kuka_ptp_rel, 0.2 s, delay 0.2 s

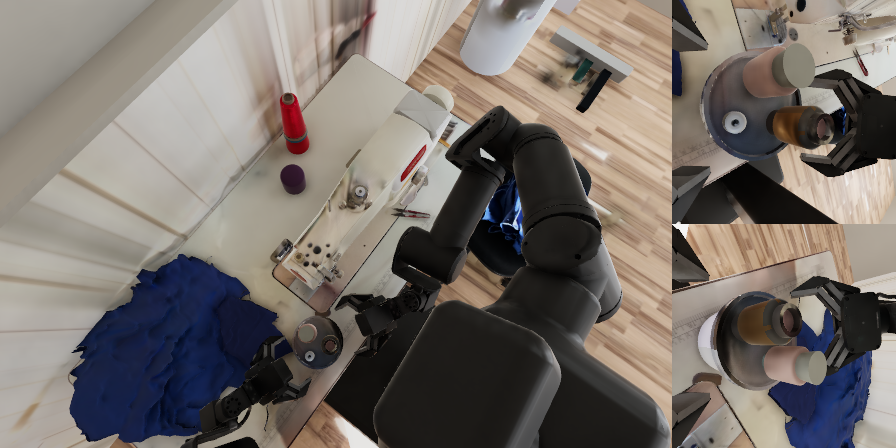R joints 134 -125 -72 -141 -50 21 -38, 169 19 79, 36 69 -63, 88 -48 -2, 98. L joints 9 57 -22 -127 -2 13 -70, 222 131 79, -22 -64 -73, -95 32 0, 100. Camera 202 12 951, 15 -21 -97, -80 -60 0

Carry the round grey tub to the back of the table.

R: PTP_REL {A1 -0.95, A2 -3.55, A3 -2.01, A4 1.74, A5 -7.34, A6 4.53, A7 -3.71}
R: GRIP(105.8)
L: PTP_REL {A1 -2.28, A2 -1.85, A3 -2.19, A4 3.32, A5 -0.85, A6 -3.30, A7 -1.66}
L: GRIP(106.0)
